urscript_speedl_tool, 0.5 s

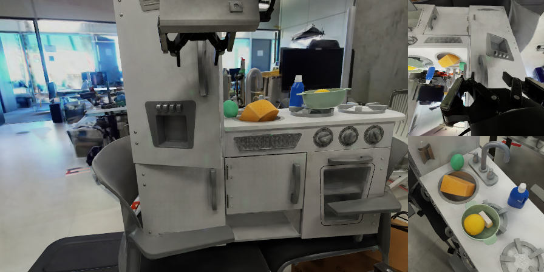R -13 -38 511, -7 67 74, -100 -1 -9, 75. Camera 215, -1 24 97, 100 5 0

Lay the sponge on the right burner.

speedl(in_tool([-0.072, -0.044, -0.024, -0.40, -0.12, -0.31]), a=5)
rq_move(2)
